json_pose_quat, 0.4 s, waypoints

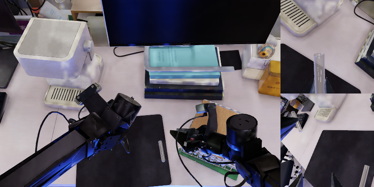R 321 -69 181, 46 81 -37, 45 -57 -68, 31. L 391 131 182, 72 22 -66, 53 -79 31, 10. Camera 3 -1 866, 54 4 -84, 2 -100 -4
{"right": {"position": [0.321, -0.069, 0.181], "rotation": [0.453, -0.823, -0.094, -0.330], "gripper": 0.031}, "left": {"position": [0.391, 0.131, 0.182], "rotation": [0.026, 0.851, 0.323, 0.413], "gripper": 0.010}}

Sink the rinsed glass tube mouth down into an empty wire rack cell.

{"right": {"position": [0.323, -0.023, 0.183], "rotation": [0.504, -0.787, -0.003, -0.357], "gripper": 0.032}, "left": {"position": [0.373, 0.111, 0.177], "rotation": [0.006, 0.865, 0.385, 0.322], "gripper": 0.004}}
